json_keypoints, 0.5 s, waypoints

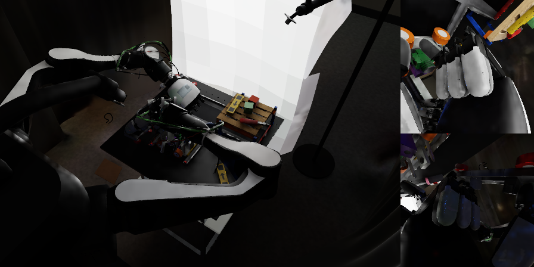R 297 99 140, -37 90 -25, -85 -22 48, 74, tips 33 119 72, 36 21 79, 23 74 6, 39 72 -7, 54 70 -19. L 463 45 58, -50 2 -87, -5 -100 0, 13, tips 36 -93 72, 35 -53 74, 19 -74 13, 34 -73 -1, 49 -73 -14. Camera -164 -429 899, 55 34 -77, 53 -85 0
{"right": {"points": [342.1, -8.3, 169.8, 337.2, 109.5, 117.9, 257.7, 88.8, 162.8], "thumb": [33.4, 119.4, 72.3], "index": [35.5, 21.3, 79.5], "middle": [23.1, 74.3, 5.8], "ring": [38.7, 72.4, -6.9], "little": [54.2, 70.5, -19.4]}, "left": {"points": [522.8, 41.8, 162.6, 462.5, 28.3, 58.4, 464.1, 61.2, 58.4], "thumb": [36.4, -92.9, 71.6], "index": [35.4, -53.5, 74.1], "middle": [19.3, -73.6, 13.4], "ring": [34.0, -73.2, -0.6], "little": [48.6, -72.9, -14.3]}}

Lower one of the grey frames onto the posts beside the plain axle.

{"right": {"points": [345.8, -70.4, 157.0, 332.8, 51.5, 151.8, 294.0, 38.0, 181.8], "thumb": [33.4, 119.5, 72.3], "index": [35.5, 21.2, 79.5]}, "left": {"points": [530.2, 46.5, 167.5, 473.1, 32.8, 61.7, 473.8, 63.6, 61.8], "thumb": [36.4, -93.7, 71.9], "index": [35.4, -52.7, 74.4], "little": [48.5, -72.9, -14.4]}}
